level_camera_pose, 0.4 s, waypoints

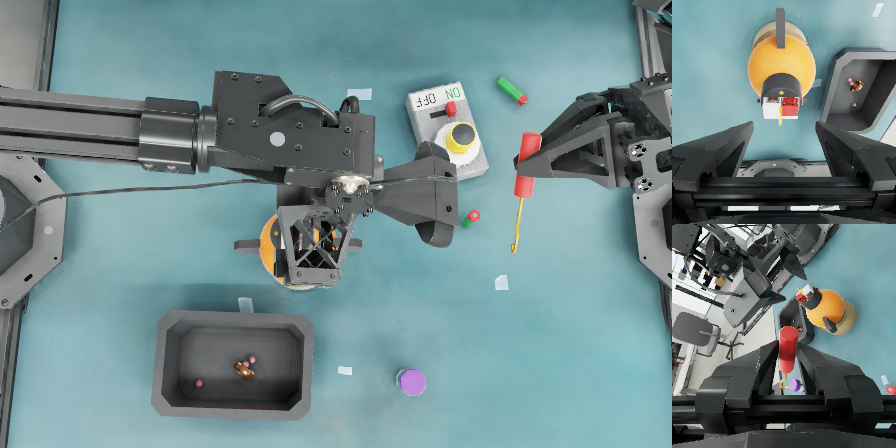R 191 512 169, -94 28 -20, 10 78 61, 15. L -31 593 123, -23 97 -5, -1 -5 -100, 61. Camera 781, 2 98 20, 100 -2 0
R548628292406528480510578561015 L492648281477597495499495400061

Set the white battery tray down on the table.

R547631293407530480513579560000 L494648281472596497499496400062
